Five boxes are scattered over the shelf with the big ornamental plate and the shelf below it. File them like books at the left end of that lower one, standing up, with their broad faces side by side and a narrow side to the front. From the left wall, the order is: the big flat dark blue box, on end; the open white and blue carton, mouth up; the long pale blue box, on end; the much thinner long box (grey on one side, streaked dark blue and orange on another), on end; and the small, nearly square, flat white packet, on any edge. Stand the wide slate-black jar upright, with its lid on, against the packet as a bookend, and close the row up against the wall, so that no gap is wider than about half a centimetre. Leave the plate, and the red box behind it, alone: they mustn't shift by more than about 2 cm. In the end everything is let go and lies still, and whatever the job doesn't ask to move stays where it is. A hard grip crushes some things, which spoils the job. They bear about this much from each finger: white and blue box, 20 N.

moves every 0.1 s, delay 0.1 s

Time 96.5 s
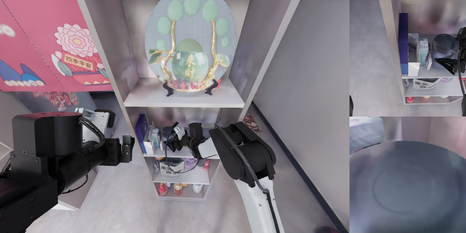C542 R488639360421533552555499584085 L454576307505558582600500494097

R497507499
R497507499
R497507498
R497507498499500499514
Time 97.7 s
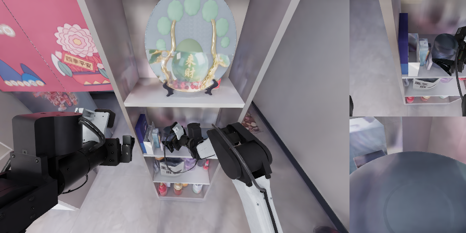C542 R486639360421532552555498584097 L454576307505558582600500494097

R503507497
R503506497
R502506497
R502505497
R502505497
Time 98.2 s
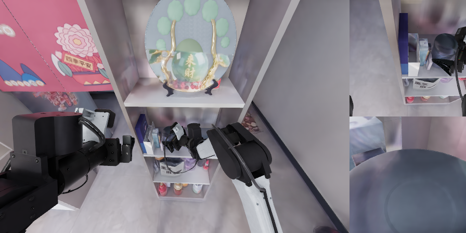C542 R487640360421532553555498583097 L454576307505558582600500494097

R502504497
R501502498
hold
hold
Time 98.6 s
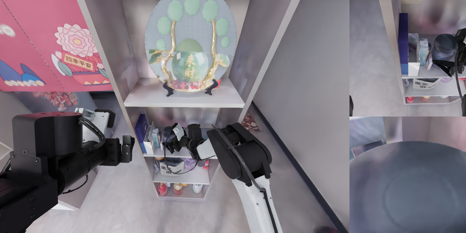C542 R487641360421533552555499583097 L454576307505558582600500494097

hold
R503500501
R506500503
R508500501
R512498500
R516495498
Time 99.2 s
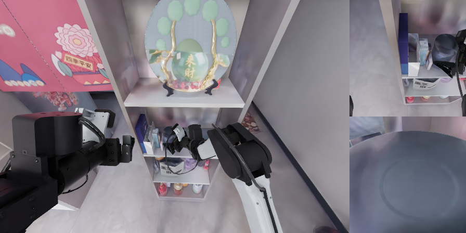C542 R489643358421535551555502584097 L454576307505558582600500494097

R519492497503500500500
R524485493505500500500
R528475491507499500500
R534464488509499500500
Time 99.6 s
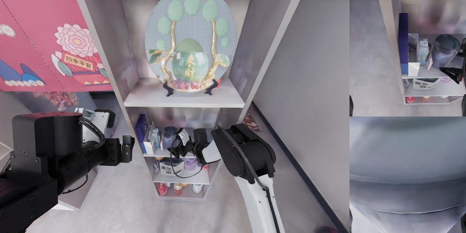C542 R498649351422540548555509583097 L454576307505558582600500494097

R538452488512499501500
R539450487513498501500
R537455486513498501500
R527461491512497500500
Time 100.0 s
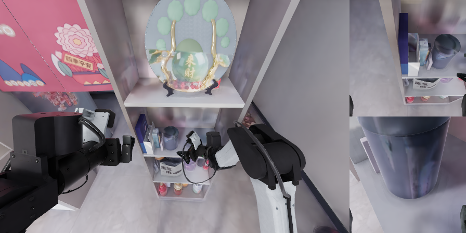C542 R510643344422538550556509582097 L454576307505558582600500494097

R518466495512497500500
R508470502511497499500
R503473505510498499500
R502474508510499499500
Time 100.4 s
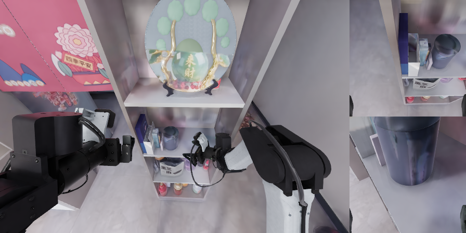C542 R515641341421537549555508583097 L454576307505558582600500494097

R502474509510499499500
R502475509510500499500
R502475509510500499500
R502479508508500500500
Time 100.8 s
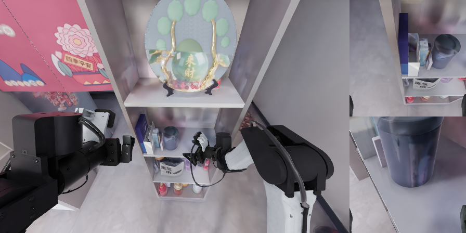C542 R515637342421535550554503584097 L454576307505558582600500494097

R502487506505500500500
R501495503
R500497502
R500497502
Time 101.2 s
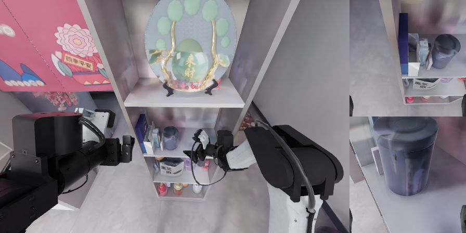C542 R515635343421534551554501584097 L454576307505558582600500494097

R500497502
R500498502
R500498502
R500498502
R500499502
R500499502
R500498502
R500499502
R500499502
R500499502
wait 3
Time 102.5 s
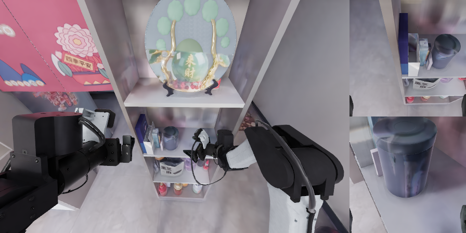C542 R515635343421533551554500584097 L454576307505558582600500494097

hold
hold
hold
hold
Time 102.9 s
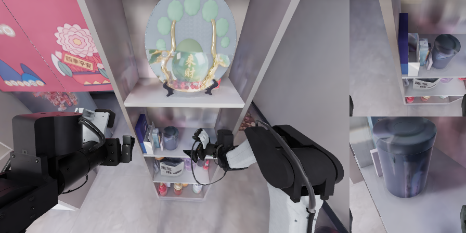C542 R515635343421533551554500584097 L454576307505558582600500494097

hold
hold
hold
hold
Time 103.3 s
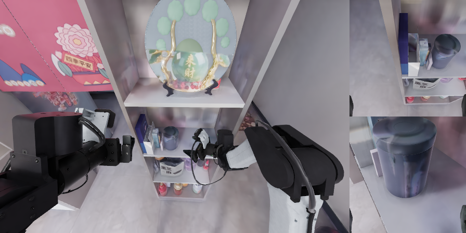C542 R515635343421533551554500584097 L454576307505558582600500494097

hold
hold
hold
hold
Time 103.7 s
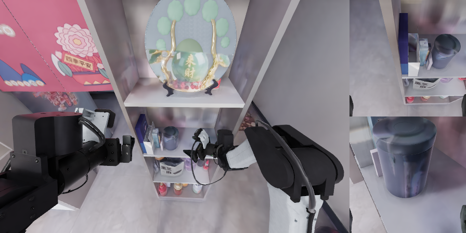C542 R515635343421533551554500584097 L454576307505558582600500494097

done
